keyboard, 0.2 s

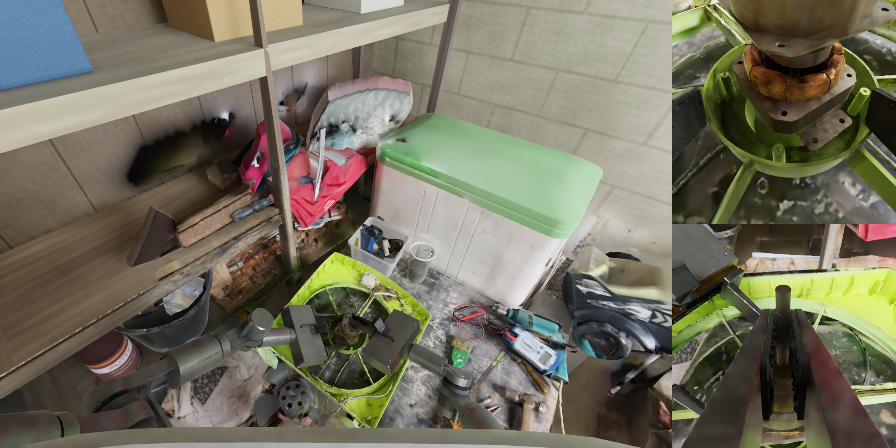R 62 850 511, -75 24 62, 63 -2 77, 7. L 9 927 515, 72 57 38, 34 18 -92, 94. Base. Camera 1023, 1 67 74, 100 -1 0

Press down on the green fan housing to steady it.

R> f2 w1 x7
